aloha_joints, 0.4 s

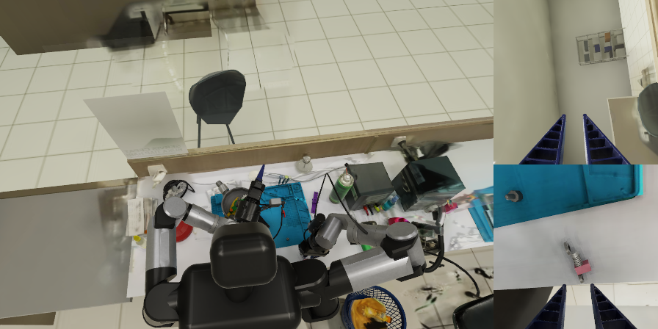R joints -66 -103 96 -136 -80 45 -33, 156 -300 60, -4 16 -99, -15 -98 -15, 28. L joints -96 26 -98 -113 -23 92 75, 458 -137 359, 87 -47 13, 19 9 -98, 21. Camera -83 -35 1323, 50 -3 -86, -11 -99 -2
[-1.672, 0.450, -1.703, -1.980, -0.398, 1.600, 1.312, 0.21, -1.143, -1.797, 1.681, -2.378, -1.403, 0.780, -0.580, 0.28]

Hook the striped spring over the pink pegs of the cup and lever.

[-1.638, 0.453, -1.674, -1.977, -0.420, 1.587, 1.345, 0.19, -1.101, -1.779, 1.618, -2.369, -1.399, 0.806, -0.712, 0.28]
